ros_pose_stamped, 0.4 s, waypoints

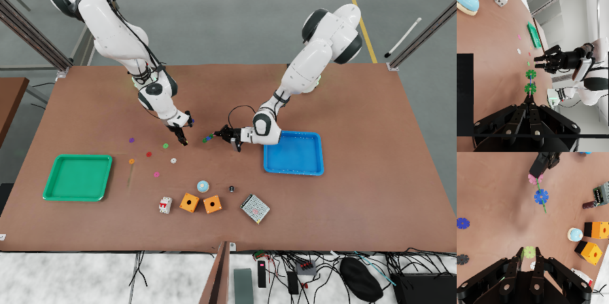R 449 -227 102, 29 17 -94, 88 34 33, 31. L 402 -50 104, -22 -92 -33, -37 -24 90, 2. Camera 848 29 1043, -34 -1 -94, 0 100 -1
right_pose: {position: {x: 0.4487, y: -0.2266, z: 0.1023}, orientation: {x: 0.553, y: 0.815, z: 0.154, w: 0.074}}
right_gripper: {position: 0.0307}
left_pose: {position: {x: 0.4023, y: -0.0505, z: 0.1044}, orientation: {x: 0.786, y: -0.219, z: 0.021, w: 0.578}}
left_gripper: {position: 0.0020}

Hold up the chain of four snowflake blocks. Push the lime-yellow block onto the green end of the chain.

right_pose: {position: {x: 0.4745, y: -0.1787, z: 0.1108}, orientation: {x: 0.435, y: 0.879, z: 0.175, w: 0.084}}
right_gripper: {position: 0.0005}
left_pose: {position: {x: 0.3978, y: -0.0539, z: 0.1052}, orientation: {x: 0.793, y: -0.170, z: 0.013, w: 0.585}}
left_gripper: {position: 0.0000}
